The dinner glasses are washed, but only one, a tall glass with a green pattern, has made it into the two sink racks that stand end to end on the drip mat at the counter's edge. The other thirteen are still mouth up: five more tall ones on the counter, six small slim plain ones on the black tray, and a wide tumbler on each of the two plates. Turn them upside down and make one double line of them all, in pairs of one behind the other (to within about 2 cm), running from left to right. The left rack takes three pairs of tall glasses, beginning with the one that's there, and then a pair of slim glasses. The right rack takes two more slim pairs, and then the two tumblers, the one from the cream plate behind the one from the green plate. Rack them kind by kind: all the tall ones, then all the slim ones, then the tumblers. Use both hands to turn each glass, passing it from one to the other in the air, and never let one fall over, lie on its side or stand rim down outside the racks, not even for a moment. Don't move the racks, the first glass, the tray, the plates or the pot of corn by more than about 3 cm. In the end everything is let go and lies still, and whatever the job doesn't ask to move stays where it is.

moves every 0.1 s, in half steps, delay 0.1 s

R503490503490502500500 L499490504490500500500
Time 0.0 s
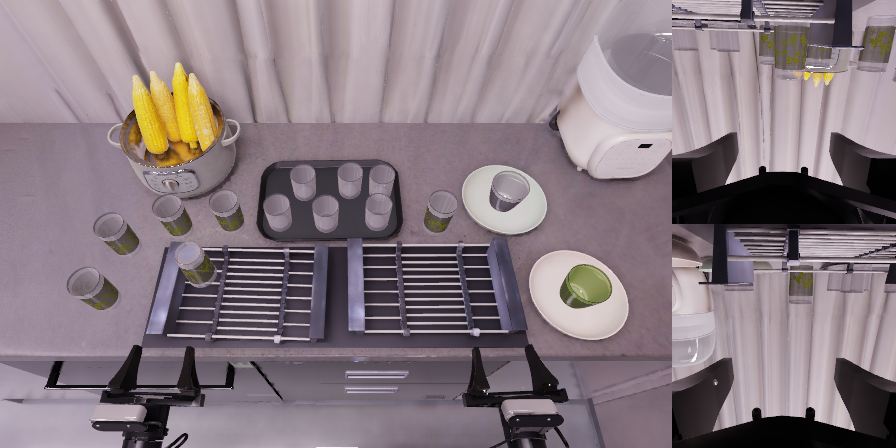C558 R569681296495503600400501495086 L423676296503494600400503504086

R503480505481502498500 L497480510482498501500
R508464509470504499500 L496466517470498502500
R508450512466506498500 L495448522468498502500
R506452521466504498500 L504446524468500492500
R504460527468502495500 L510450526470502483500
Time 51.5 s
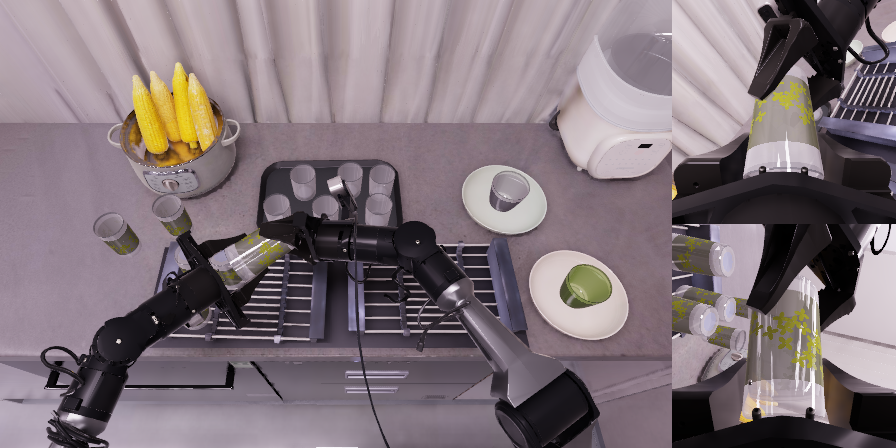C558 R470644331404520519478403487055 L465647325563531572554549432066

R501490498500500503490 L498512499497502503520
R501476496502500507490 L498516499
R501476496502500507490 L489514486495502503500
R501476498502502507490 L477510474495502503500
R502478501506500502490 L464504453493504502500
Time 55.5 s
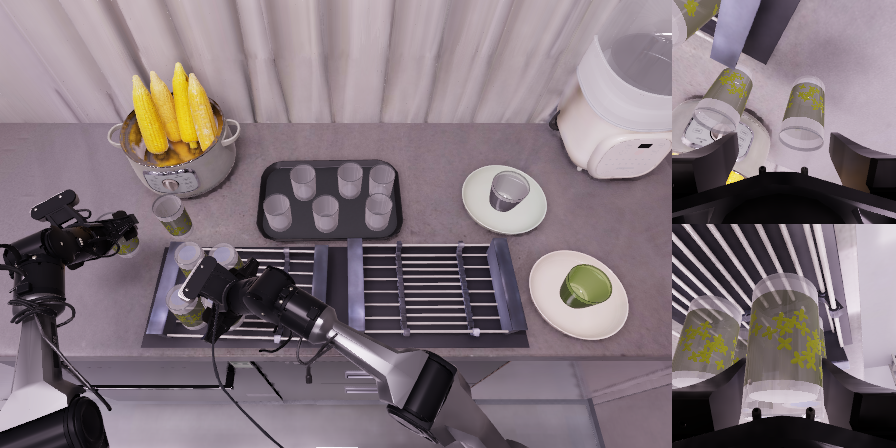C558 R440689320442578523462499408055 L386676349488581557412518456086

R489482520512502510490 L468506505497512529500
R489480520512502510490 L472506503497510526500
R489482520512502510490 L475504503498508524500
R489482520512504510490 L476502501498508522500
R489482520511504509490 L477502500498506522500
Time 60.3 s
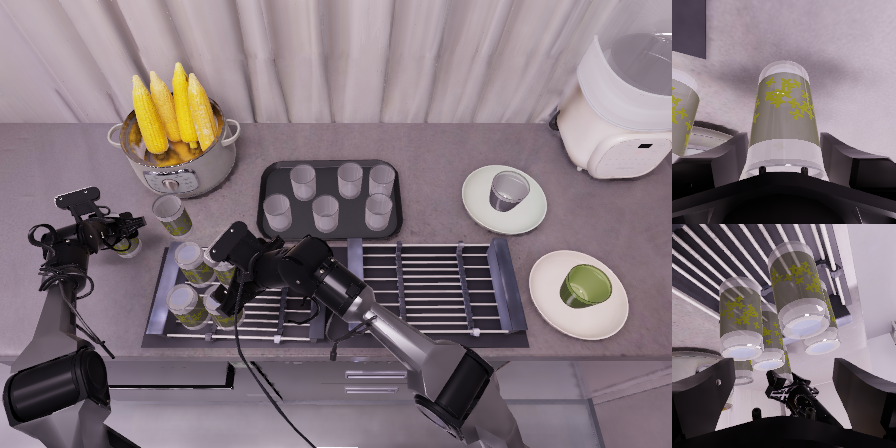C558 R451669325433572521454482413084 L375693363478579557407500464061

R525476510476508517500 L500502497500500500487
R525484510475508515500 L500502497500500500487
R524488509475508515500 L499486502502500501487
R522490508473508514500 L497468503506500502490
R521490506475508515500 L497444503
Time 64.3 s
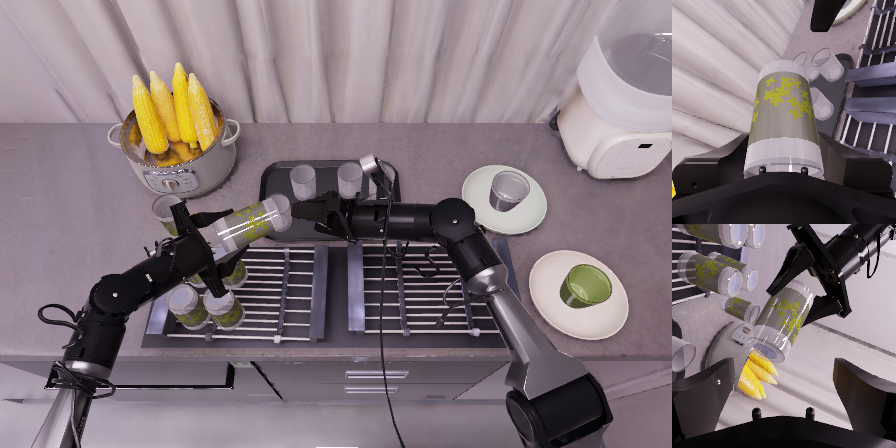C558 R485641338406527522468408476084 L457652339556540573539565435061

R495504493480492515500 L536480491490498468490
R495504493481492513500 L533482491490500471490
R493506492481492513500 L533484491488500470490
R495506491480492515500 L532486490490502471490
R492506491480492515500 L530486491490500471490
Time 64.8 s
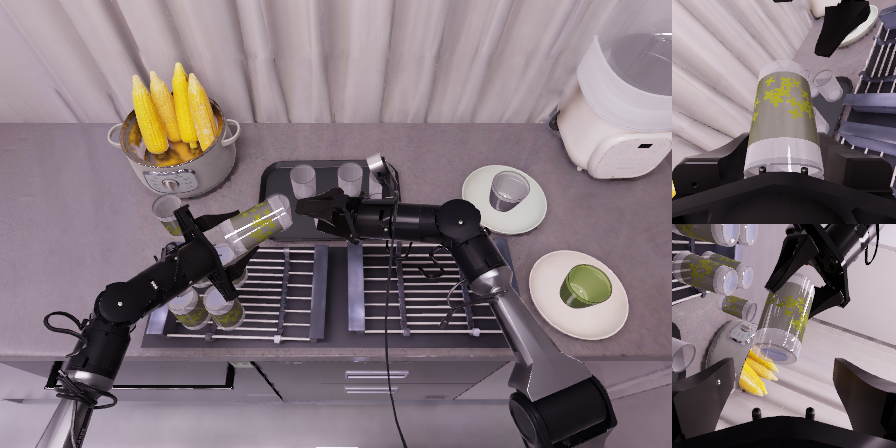C558 R486640338406524523471407479084 L461649337558536573547559434061

R493506492480492515500 L530486491491500472490
R493504492481492513500 L532484492491500472490
R493506492481492513500 L528488494492502475490
R491508492483490512500 L523492498491504480490
R491508492486490511500 L518494499493504484490
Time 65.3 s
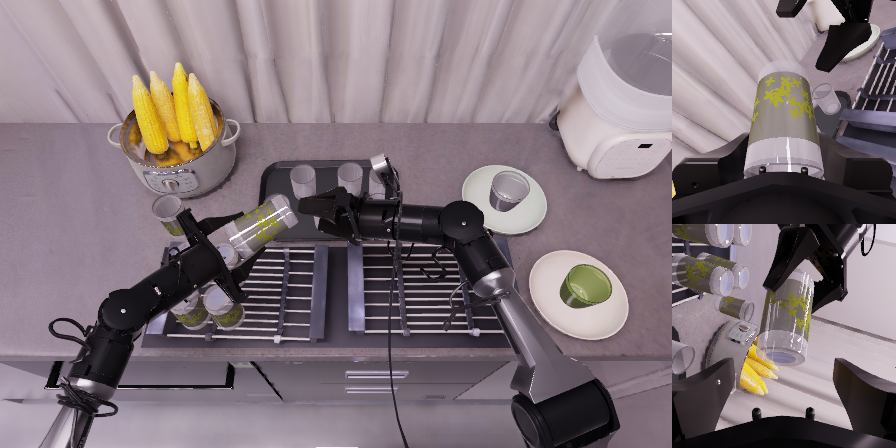C558 R487639338405523524473406481084 L463647335560532574552555434061

R491510492486490511500 L518496499491504485490
R489510491486490511500 L518496499491504485490
R489510494488490508500 L517496501493504487490
R491510495491492505500 L516498500493504489490
R494510498493494502500 L513500500495504493490
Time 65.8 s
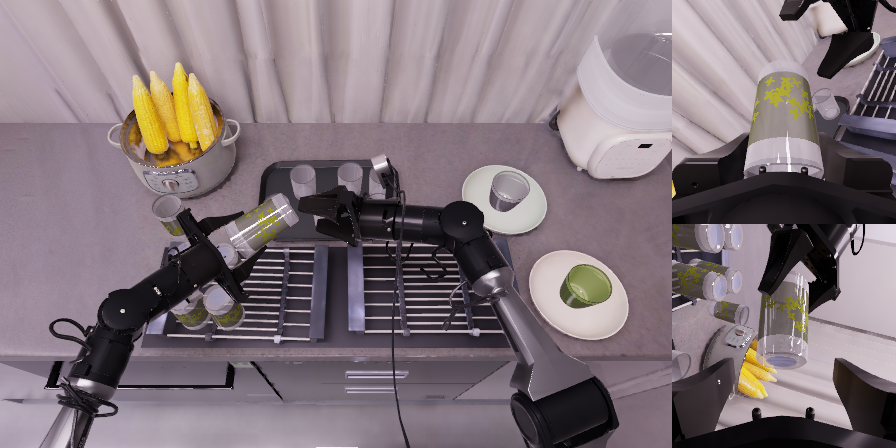C558 R486640337404520520477404486084 L464647335561530573554551434061

R498504499 L510500500497504495490
L506498499
hold
hold
hold
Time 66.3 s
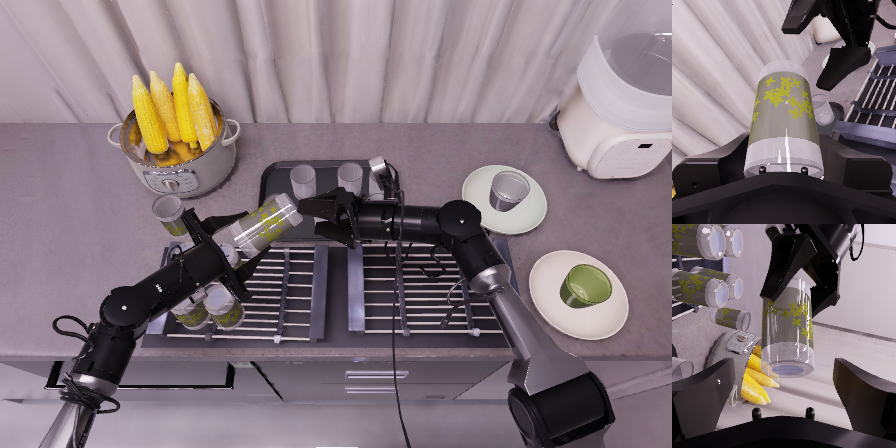C558 R486640337404520519478403487084 L465647335563530572555549432061

hold
hold
R469500506
R440504511502502501500
R447504511
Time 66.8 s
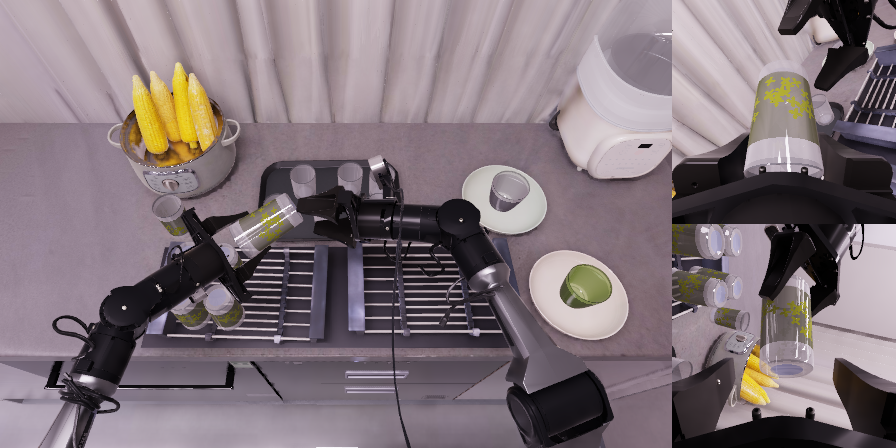C558 R483640338403519518478403487084 L465647335563530572554549432061

R448508510
R453506513
R459502516
R463504511
R478502505
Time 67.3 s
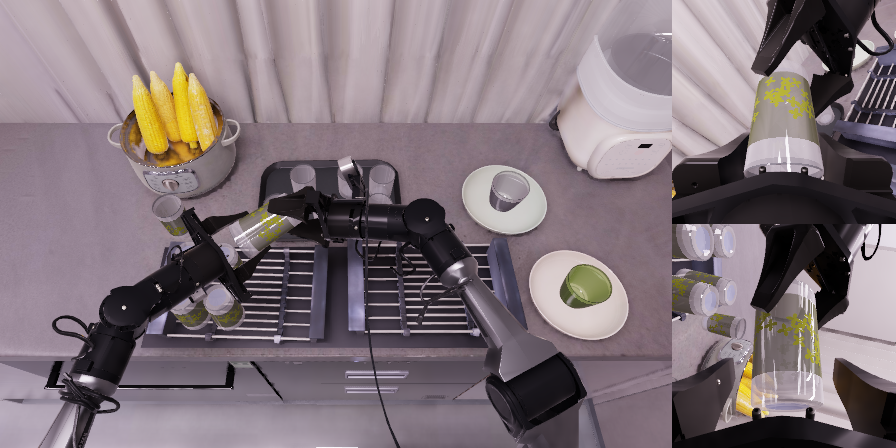C558 R473643339403519517479403487084 L465647335563530572554549432061

R489498504
R496494502503502500484
R499490502503502500484
R498490499503502500492
R500490497
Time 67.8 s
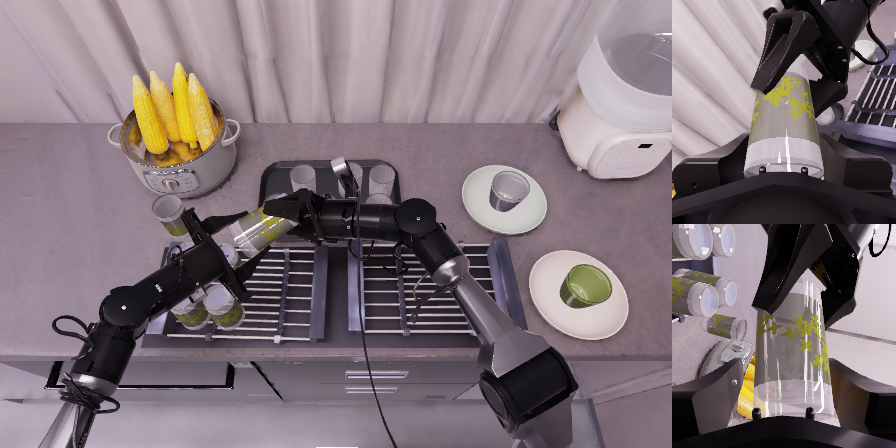C558 R471644340403519518479403488069 L465647335563530572554549432061

R500492497
R500494497
R501494498503500500472
R503492497503500500472
R501500498501500498484
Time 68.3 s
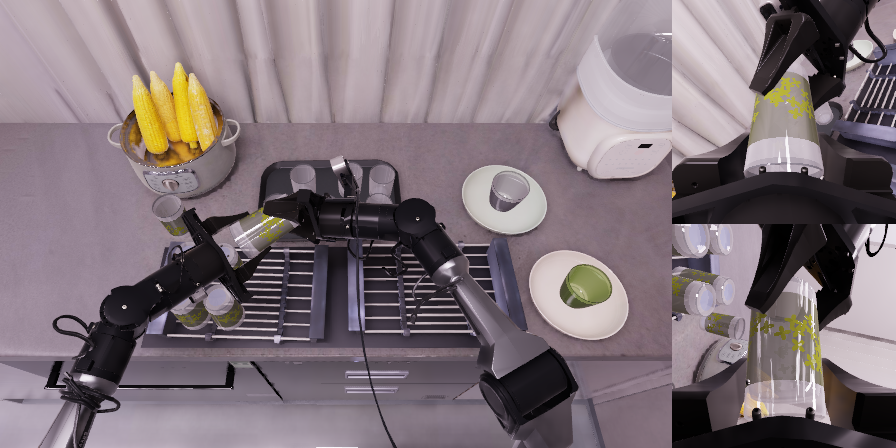C558 R471643340404519518479403487057 L466647335563530571554549431061

R501500498501500498484
R501500498501500498484
L499506502499498502526
L499514502497500503526
R501490498502500504490 L498514499497500503519
R501474496501500508490 L498514496
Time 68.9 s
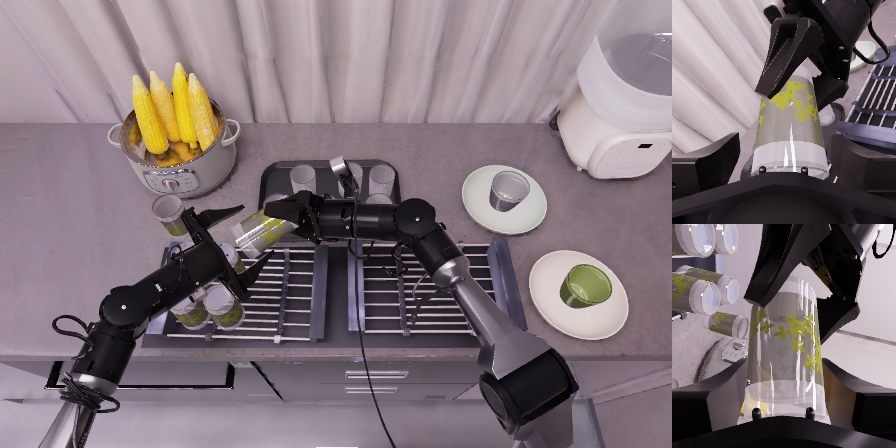C558 R471644340404521518477404486057 L465646336563530572555549432084

R501474496501500508490 L487510484
R500476497499500507490 L479508472496502505500
R498478499505500504490 L464504453495502503500
R496480502510498500490 L454506439492504504500
R496480502510498500490 L465512448491504505500
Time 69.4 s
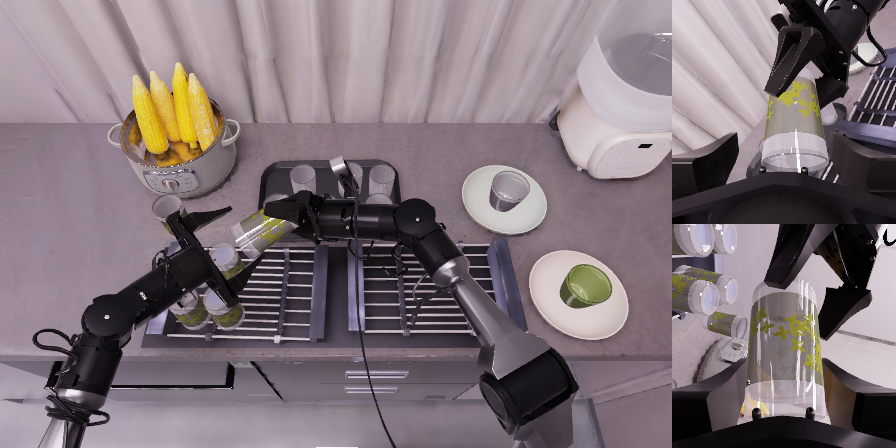C558 R471643340404520519477404485057 L459642330562528573556550434086

R493486502515498494490 L473522463493508512500
R490496502517496488490 L475532474494510521500
R490502502523494485490 L474540487496512530500
R490504502524494483490 L475542495500514538500
R489506504525492482490 L476544504503516544500
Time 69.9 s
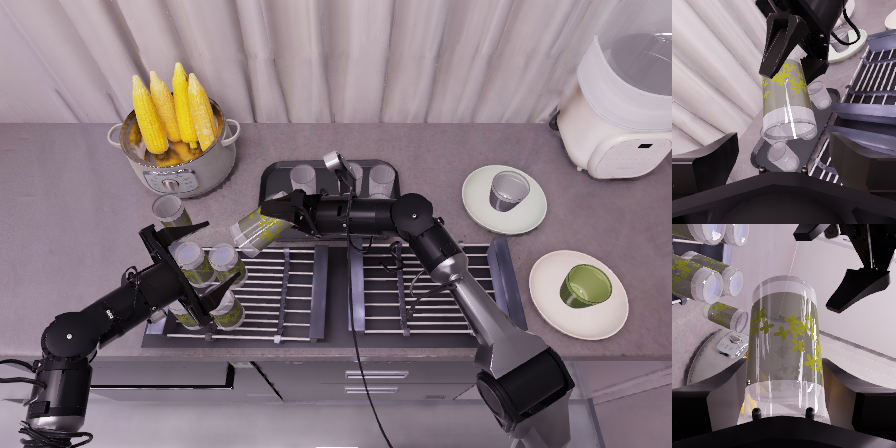C558 R471643340405526518469409472057 L452643324561535571546557432086

R489504504526492480490 L477550512503518547500
R489504504528494481490 L475556521502520548500
R489504504528494481490 L474558525502520548500
R488502506529494480490 L470558527502520548500
R489502507531494481490 L469558529502520548500
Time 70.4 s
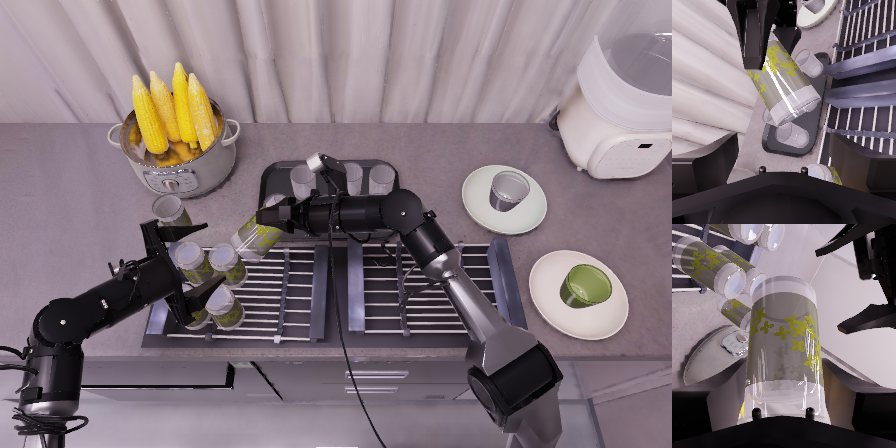C558 R469646340409538517459422454057 L447648327556548567518572433086

R491500508531496481490 L466558529504520549500
R490500510531496481490 L466558529502522551500
R488498511532496480490 L463556529502522551500
R488498511534498481490 L462554528502522551500
R488498511534498481490 L459554528502522551500
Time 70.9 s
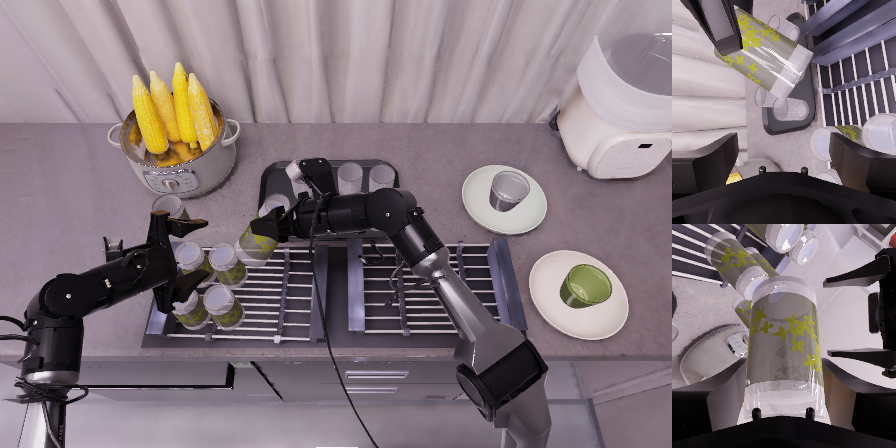C558 R467649339415550518452440437057 L441654332548561563485577437086

R489498514534498481490 L458554530502522551500
R489496517534498481490 L455552530502522551500
R488496518535498482490 L455550530502522551500
R488498518535498482490 L452548531504524552500
R486498520536498481490 L452546531503524554500
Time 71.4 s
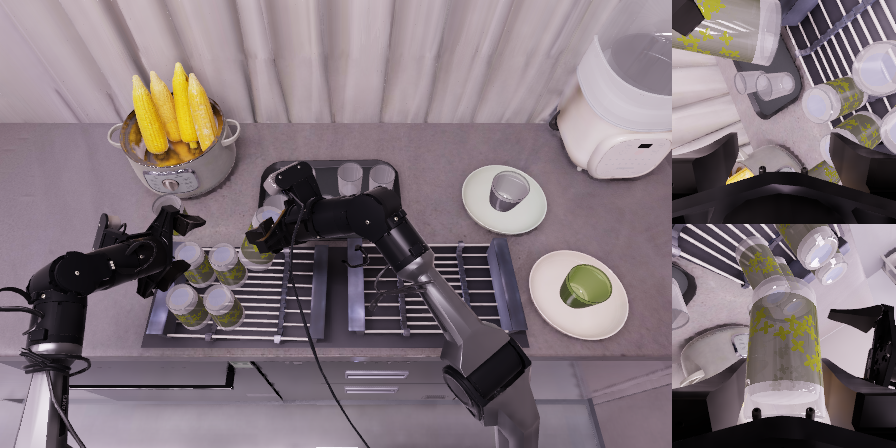C558 R465652338423560521449461424057 L433660338536571561454570446086

R485502521536498481490 L451546532503524554500
R484504526535500482490 L449544534503522554500
R482514529535500482490 L449542538503524554500
R479520532535498482490 L446538541504524555500
R475536537532498482490 L445536546506524556500
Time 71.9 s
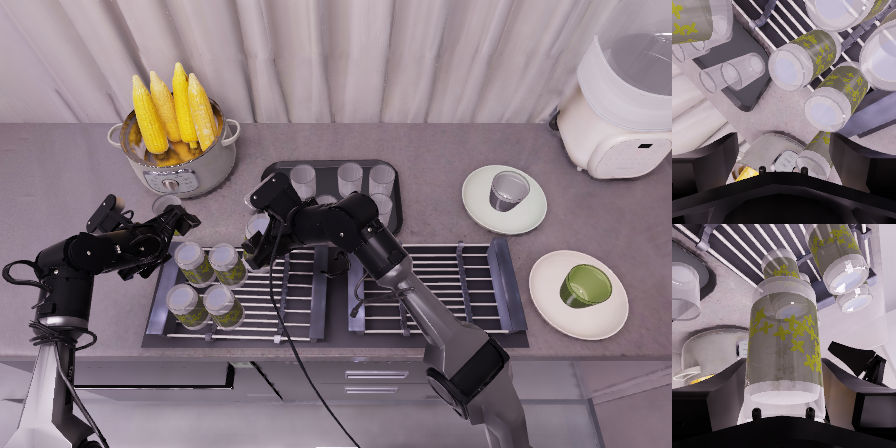C558 R462659338433569526450483415057 L424666344523579558427553457086

R472546541532498482490 L445536546507524555500
R480526538526500490490 L458526533506516541500
R480528540524502496490 L462522531505514538500
R482532542523502498490 L462520531505514538500
R478540544523502498490 L458520536506516541500
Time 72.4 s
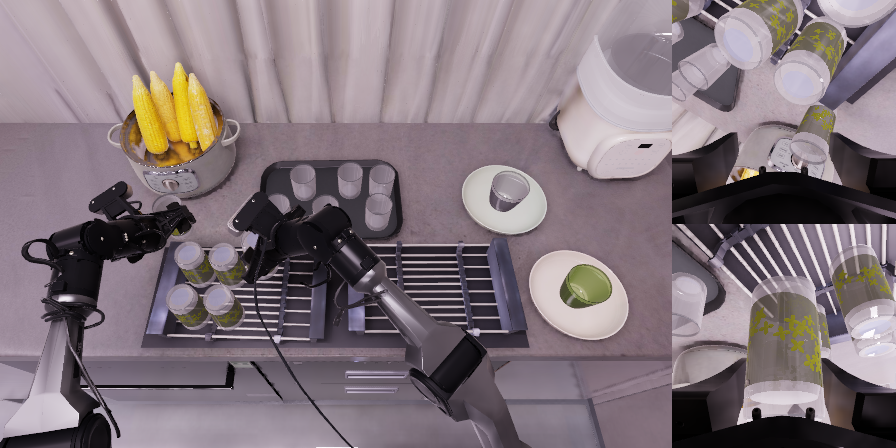C558 R459673340440575528453496412057 L418671351512581557413536467086

R481550539520504501490 L453524542506520546500
R487546536517504504490 L452522543507520549500
R490528531518504507490 L457518537506518543500
R494506526515504507490 L462512531505516538500
R494492521514504509490 L469506526506514533500
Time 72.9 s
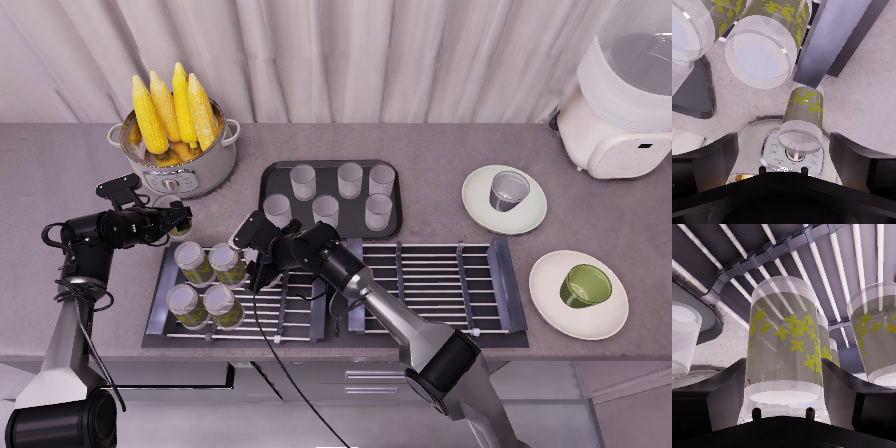C558 R458689342444578527455499411057 L411676358502582557404518478086

R493488518512504507490 L471502523507512529500
R493488518511504506490 L474500520507510526500
R493484518511504506490 L475498518505508525500
R493486518511504506490 L475498515505508525500
R493490518511504506490 L476496514507508523500
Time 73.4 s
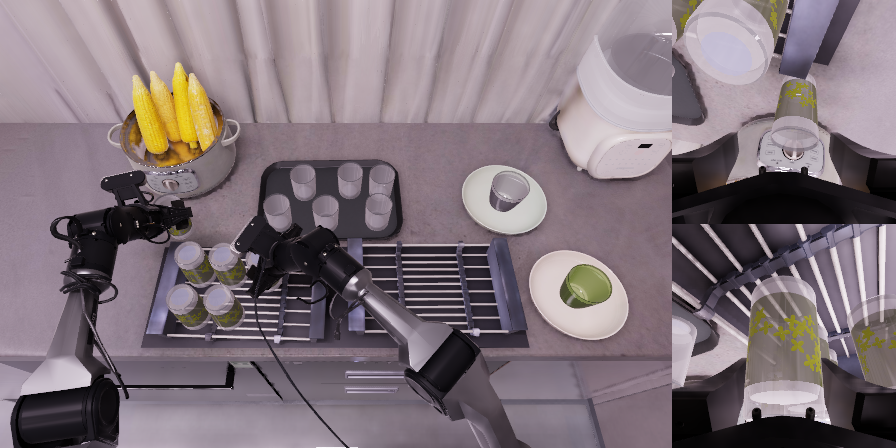C558 R458692341445579526455497411057 L409678361498581558402510483086

R495492516511504506490 L477496512507508523500
R493492518511502506490 L477494512507508523500
R496492517509502505490 L480494509506506521500
R497492516509502502490 L482492506505506519500
R499492517509504502490 L483490505506504518500
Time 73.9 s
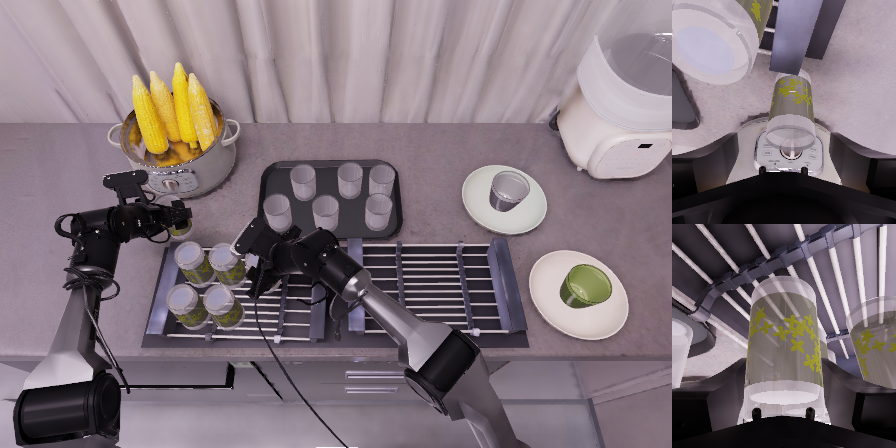C558 R457693341444579526455497411057 L407679363497581559401506485086

R499492517509504502490 L485488503505504517500
R499492517509504502490 L486490504506504515500
R501492518509504502490 L486490504506504515500
R499492517507504503490 L487490503504504514500
R499492514507504503490 L493494499502502510500
R500492510506504502490 L497496497
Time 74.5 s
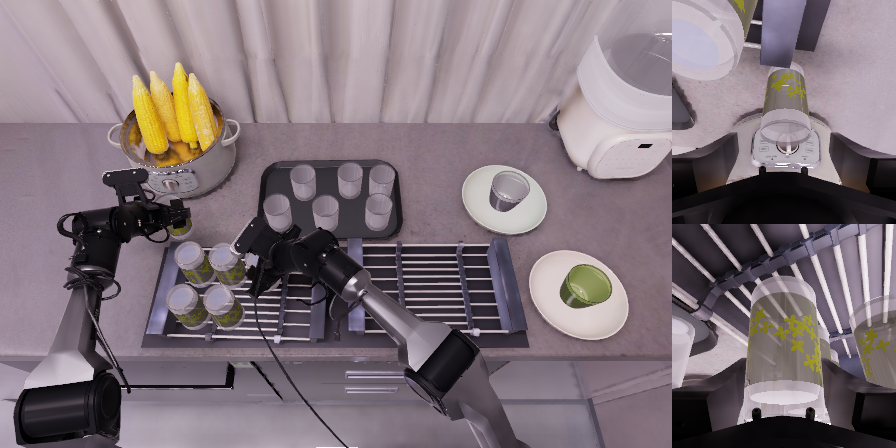C558 R457693342444578528454498411057 L406678364493579560401501487086

R501492506 L500496497
R500494503
R500494500
R500494500
R500494500
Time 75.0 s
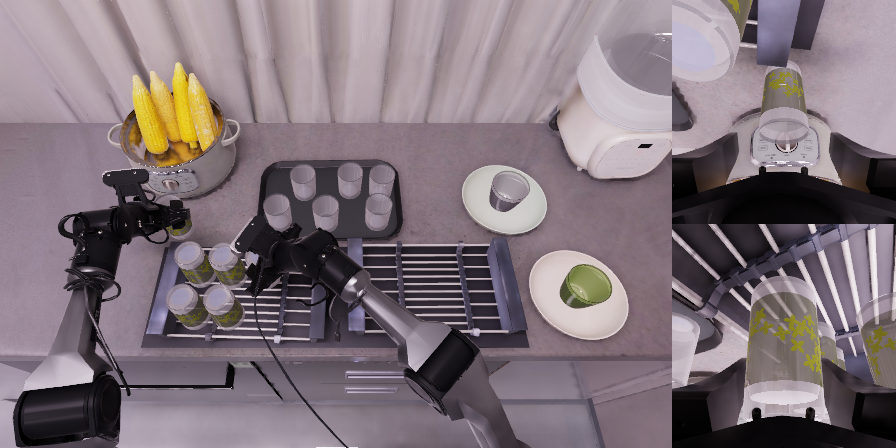C558 R457693343444577529453500412057 L406678363492579561401500487086

R500494500
R500496500
R500496500
R500496500
R500496500
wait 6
R500498500500500500514 L496522520
R500498500500500500514 L494546539
R500498500500500500510 L492556548
L491564552
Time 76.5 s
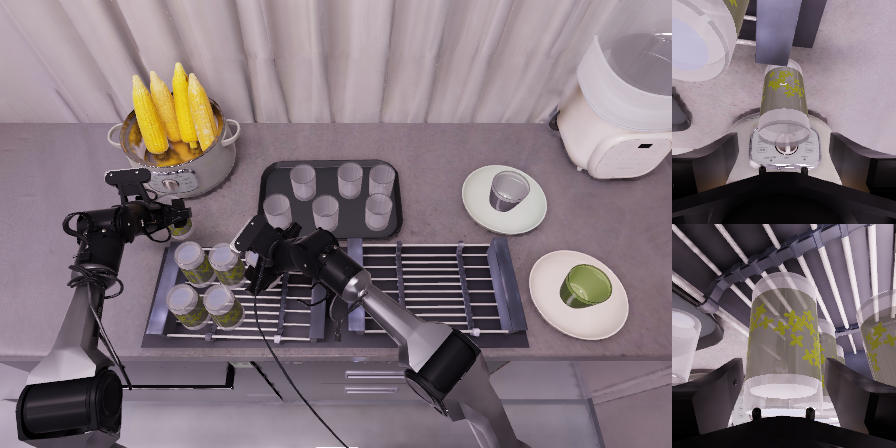C558 R457691343443577530453500412069 L405683367492579561401500487086

R500508500 L491560552503500500500
R503500497 L492546545
R507490495 L493538538
R515472491 L494520523
R520454488 L494506513
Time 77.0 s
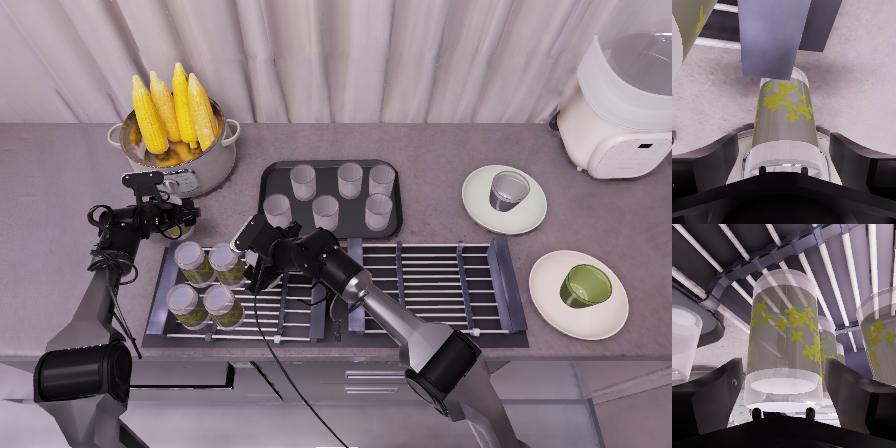C558 R457690343443577530454501411069 L404694374492579561401500487086

R524446489495502503500 L497496507500500500495
R526450490491504505500 L495492506500500500495
R527460496487506510500 L496492505500500500492
R524468496484508513500 L497496500500500500495
R519472495483508515500 L496498499500500500492
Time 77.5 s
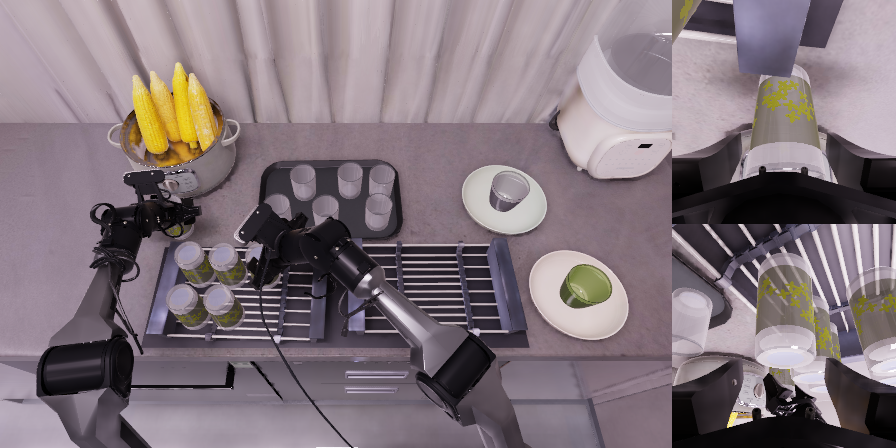C558 R461678342440574530452497412069 L404694375492579561401500487077

R519476495482508516500 L496498499500500500494
R517482495479508516515 L497498500500500500492
R518486497479508516515 L500498500500500500494
R517486495478508518507 L500500500500500500478
R517486495478508518500 L500500500500500500480
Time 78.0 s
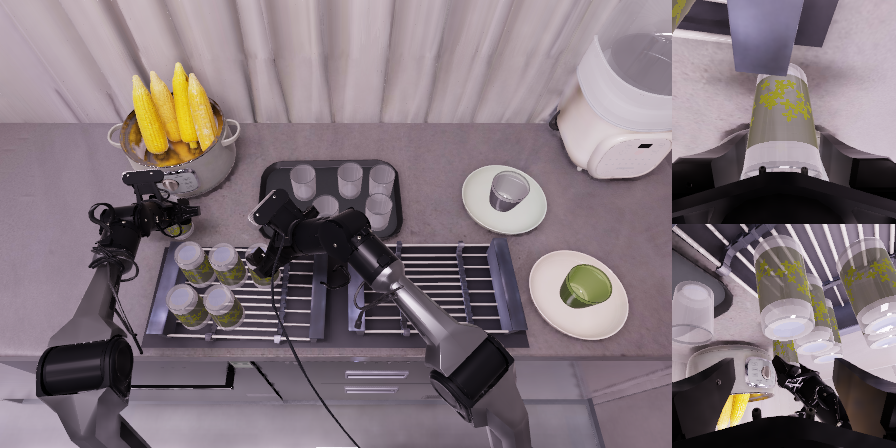C558 R464671343433569528449484416084 L404694375492579561401499488059

R515484497476508520500 L500500500500500500489
R514484499478508521500 L503500500500500500488
R514486499478510521500 L500482503503500500488
R513486497478510521500 L501466506506500499490
R511484499478510521500 L501442506507500501490
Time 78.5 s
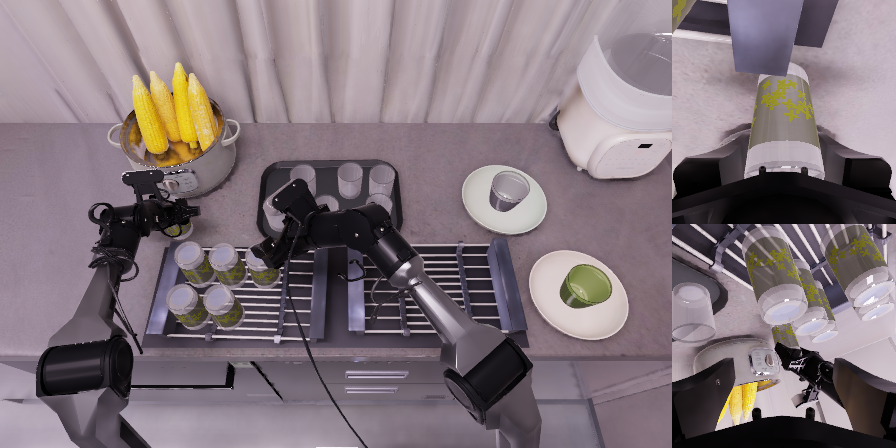C558 R468665343427563526446470421084 L404693375492579560401499487060

R511482499477508522500 L501418506507500501490
R511482499477508522500 L514412496508496491490
R511484499477508522500 L529414487506494479490
R511484499477510522500 L546424478508490465490
R510486498477510522500 L557428474508486458490
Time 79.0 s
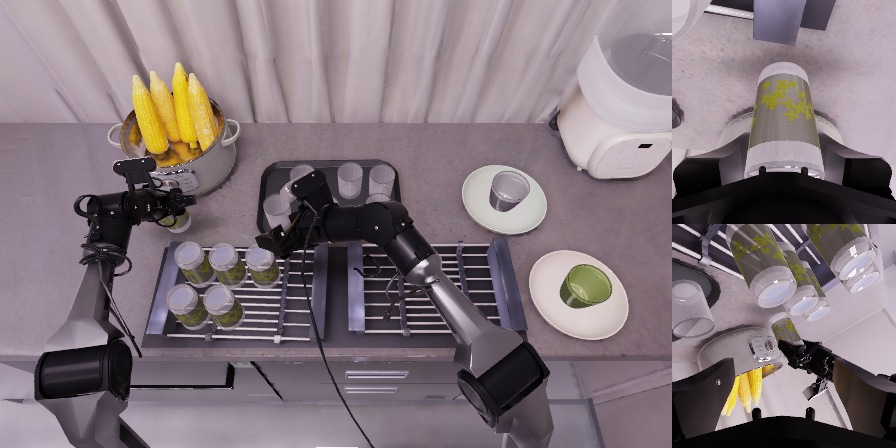C558 R471659343421556526446457427084 L407683374497580560401508485060

R510486498477510522500 L564432472508484452490
R510484498477508522500 L568436470506484448490
R510486498475508524500 L572442468504486447490
R510486498475508524500 L575448468503486446490
R510486498475508524500 L575454468500488446490
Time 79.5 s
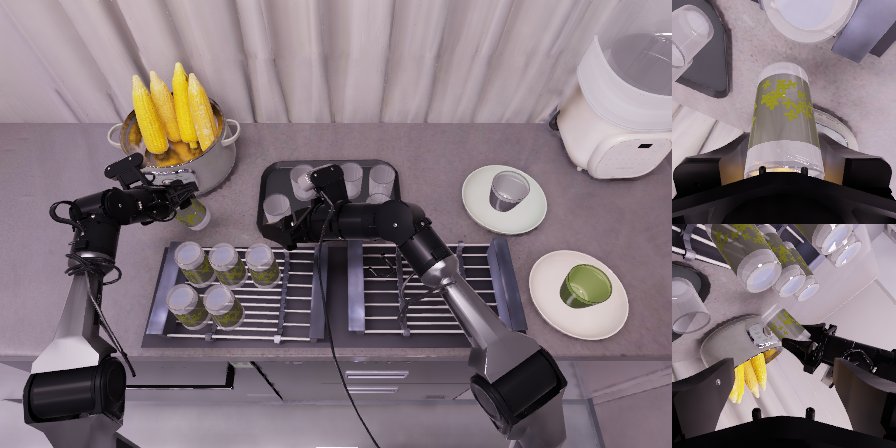C558 R474654343416547527448444435084 L418673368514577562411538474060

R510486498475508524500 L578456468500488443490
R510486498475506524500 L578456471498488442490
R510488498475506524500 L578454471498488442490
R510488498475506524500 L577454472497488441490
R510488498475506524500 L577454472497488441490
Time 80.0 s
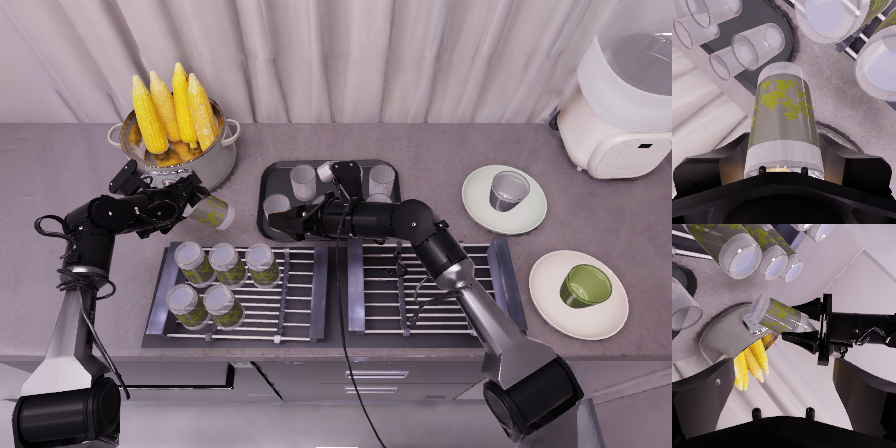C558 R477648343413539529451434443084 L430667363531571563429562465060

R510488498475506524500 L575452474495490439490
R510488498475506524500 L575452474495490439490
R508490496475506524500 L571448475495490439490
R507490498475504524500 L570448477494488438490
R507490498475504524500 L567446477494488438490
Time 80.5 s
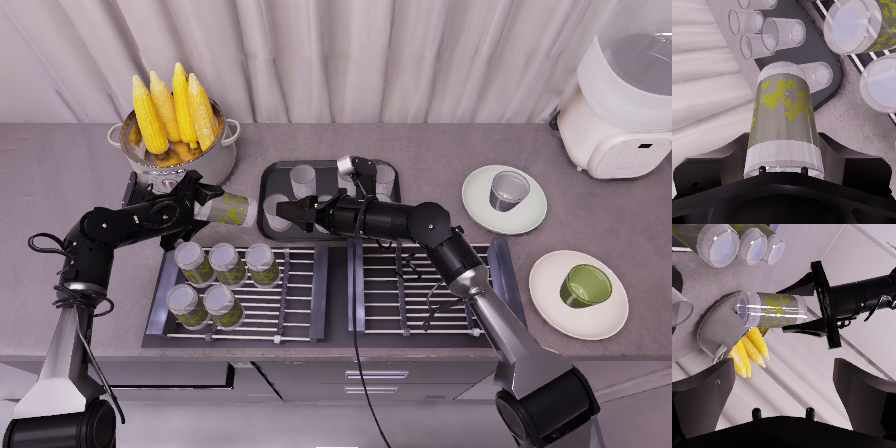C558 R480642343411530533457424451084 L442659357548560564456579458060

R508492496475504524500 L566444479492490437490
R508492496475504524500 L564444478490490436490
R508492496474502525500 L563442476490492436490
R507492498474502525500 L560442477489492434490
R507492498474502525500 L559442475489494434490
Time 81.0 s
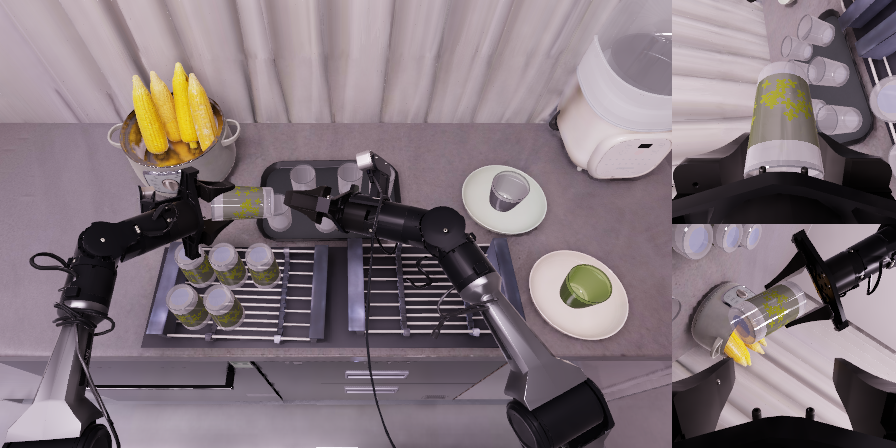C558 R483636343410520538465415461084 L453650353561543567492587451060

R505494497475502524500 L555444477488494436490
R504496495478500521500 L550448479487496443490
R501500496479498519500 L544454481489498450490
R497504497482496516500 L538462485490500456490
R495508496483494515500 L535468485490502461490
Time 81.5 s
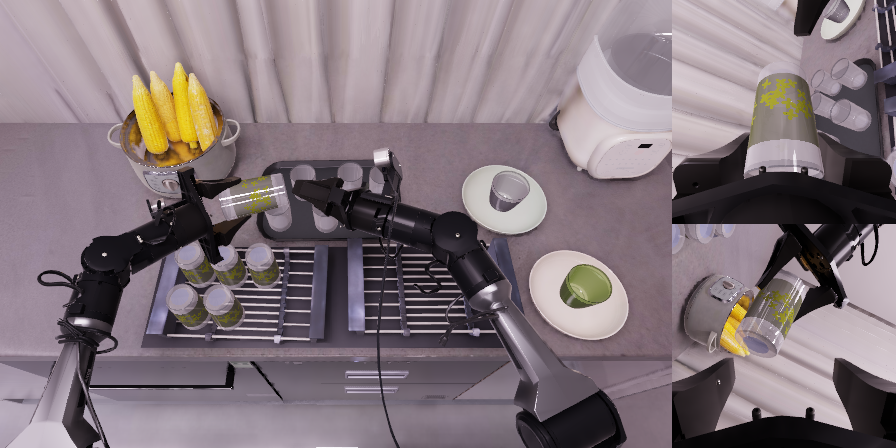C558 R486632343410513542472409468084 L459642349566529569518584448060

R493512497484494513500 L531472487491504467490
R493512497483494512500 L530474486492504468490
R493512497486494511500 L530474486491506470490
R491512495486492511500 L530474486491506470490
R491512495486492511500 L529476487491506470490
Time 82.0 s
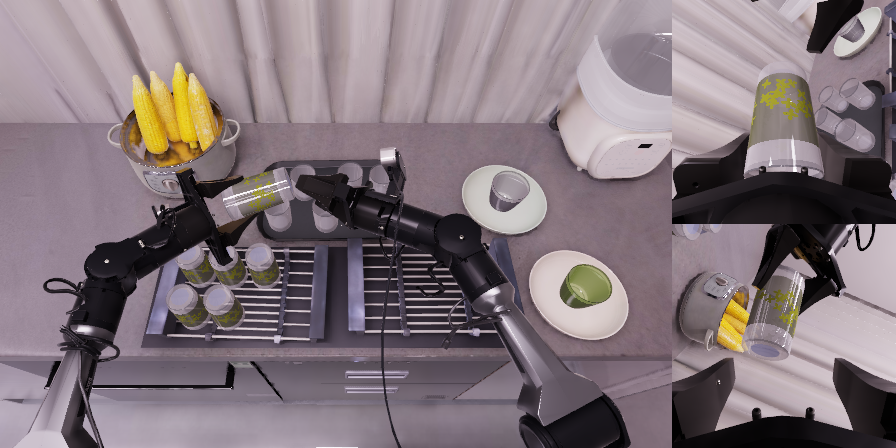C558 R487630343411509544476407471084 L462639348568523570528580447060

R489516494487492507500 L524480489493506474490
R489518494488490506500 L520484491494506479490
R488520496488490506500 L519488492494508482490
R487522494489490504500 L520488491495508483490
R487522494489490504500 L520490491495508483490
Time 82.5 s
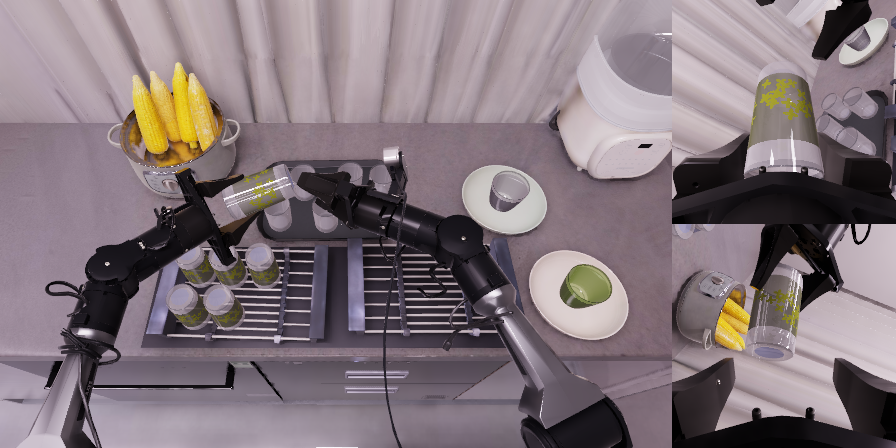C558 R487629343411508545477407472084 L462638348568521571532578447060

R487522494489490504500 L520490491495508483490
R488520496489490504500 L518490494496508486490
R490518500492492504500 L512494494496506492490
R493516499494494501500 L508498496497504495490
R496510502 L506500499
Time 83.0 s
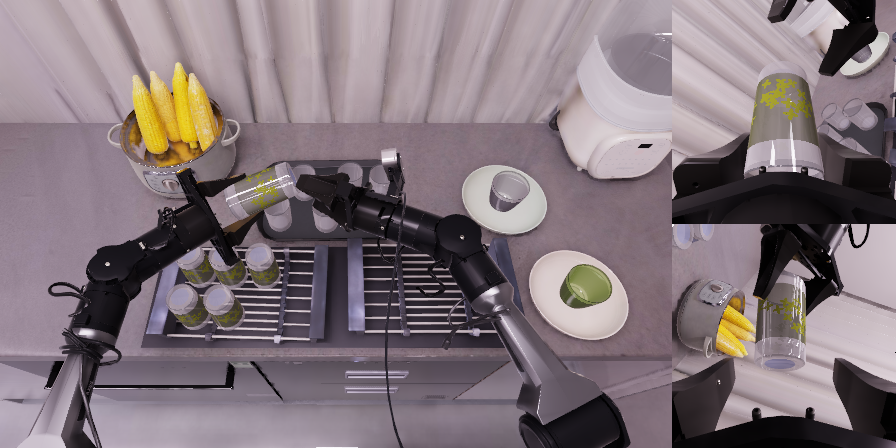C558 R486631343410508542480405476084 L464636347570517569536575445060

R498504499
hold
hold
hold
hold
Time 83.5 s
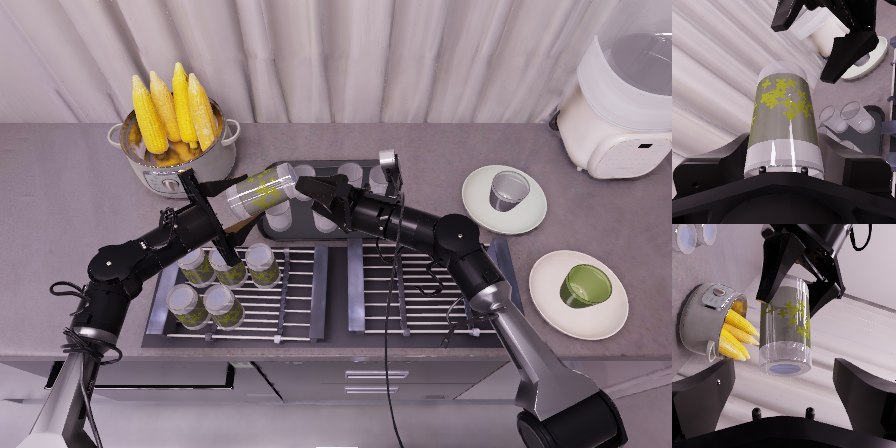C558 R486632343409508541480405476084 L465636347571517569536574444060

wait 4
R473496511
R446496526
R450496524
R451500522
R454498522502504501500
R460496524
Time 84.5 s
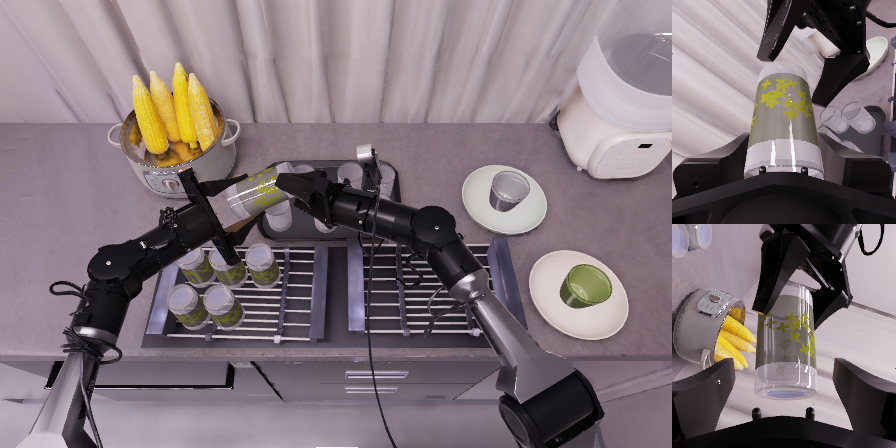C558 R476633346408509539480405476084 L465636347571517569536574444060

R465496521500504503500
R479494514
R491490508
R497486503503504503484
R500484500503504503484
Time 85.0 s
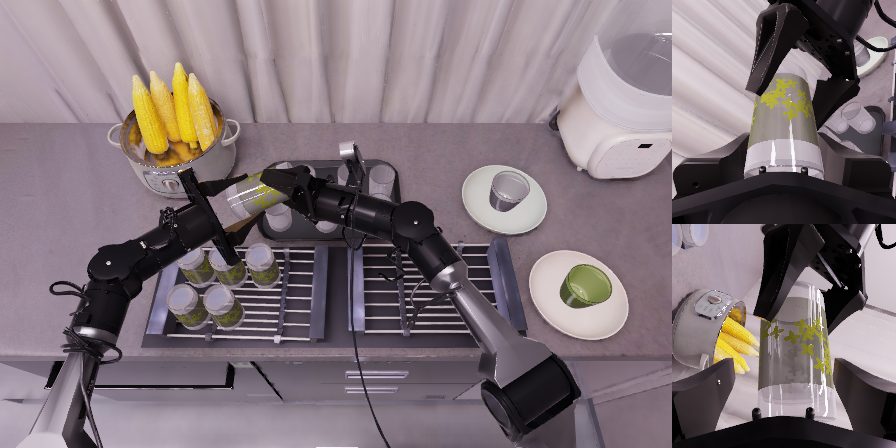C558 R472635349408510539480405477080 L465636347571517569536574444060

R500482500504504501492
R500486500
R501488498
R501492498
R503494497500500500472
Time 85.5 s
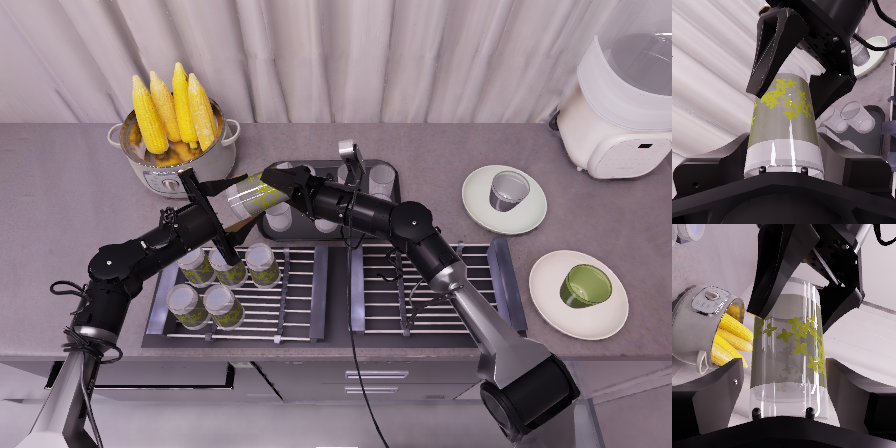C558 R471634349409509541480405476069 L465636347571517569536574444060

R503494497500500500472
R501498498500500500484
R501498498500500500484
R501498498500500500484
L498506499500500503527
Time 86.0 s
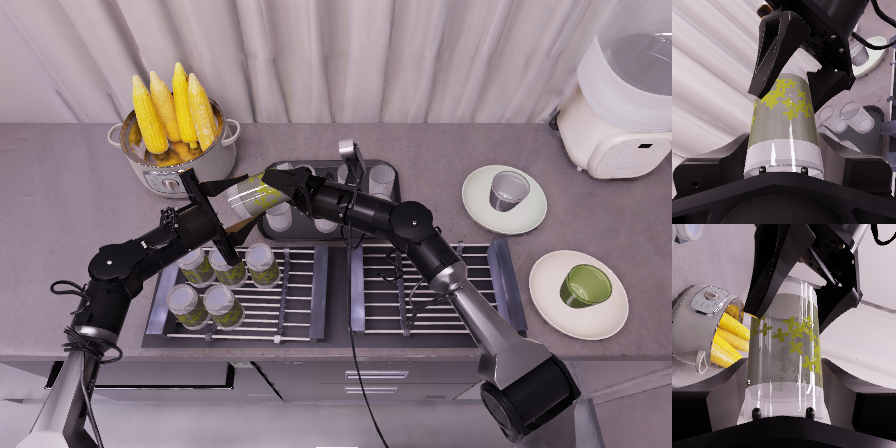C558 R471633349409509541480405476057 L465637347571518568536574443060

L499514502499500504527
R503488497502500504490 L497514500499500504520
R504476495502500507490 L496516502
R504478495502500507490 L483516489
R504480495 L471514479
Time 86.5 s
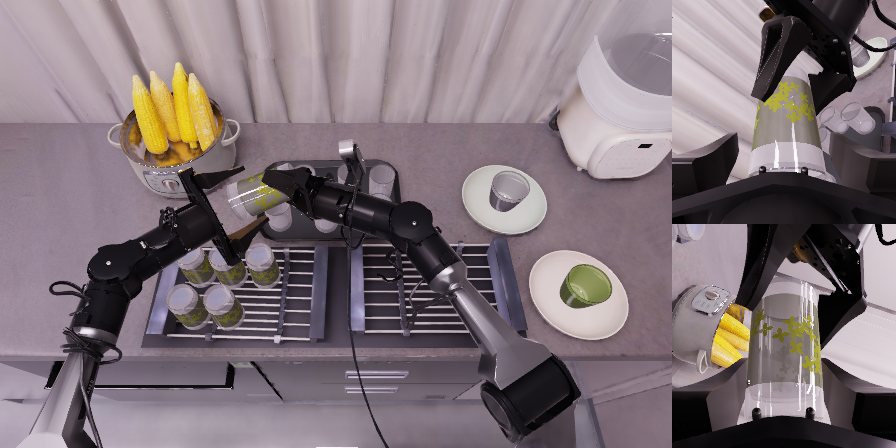C558 R471633349409509541480405476057 L465636346571517568536575444086

R506482502507500498490 L455512461495502503500
R507486508510502490490 L442514451493502502500
R508488509510502490490 L452520458492502504500
R507500508515500481490 L460512467498504506500
R502512507519500474490 L463504475501504508500
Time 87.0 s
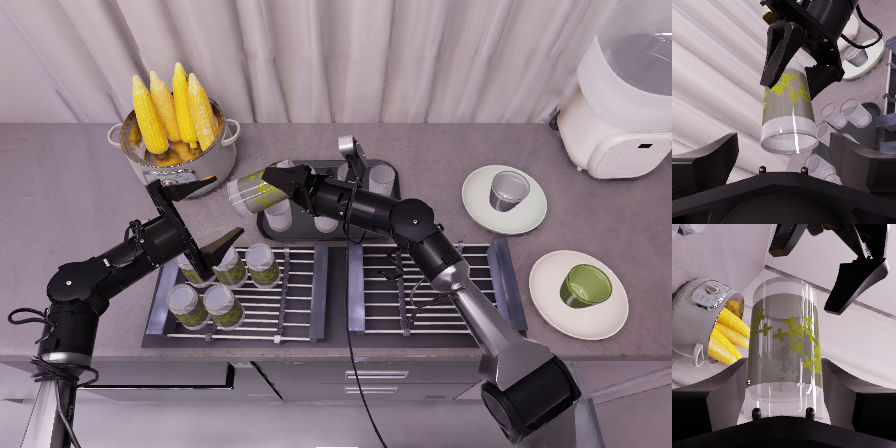C558 R472632349410512541475408471057 L455632338571516569536576446086

R498520499522498466490 L469494485508506512500
R493526492523498462490 L474486494515508517500
R484528479524494460490 L487480507519508518500
R480526474526492462490 L492480517520508519500
R475524464527490463490 L499486530520508519500
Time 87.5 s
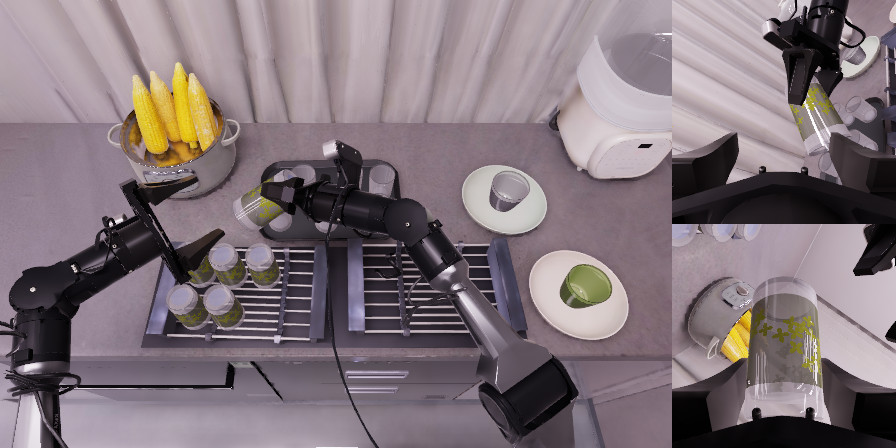C558 R471639345413531538453424455057 L452623334574513566525586455086

R476522463528490466490 L500492538519506518500
R476518460529490467490 L507496542519506518500
R479510460532490467490 L513496541520506519500
R480506458534490468490 L517496539522508518500
R479506460535490469490 L518494538522506518500
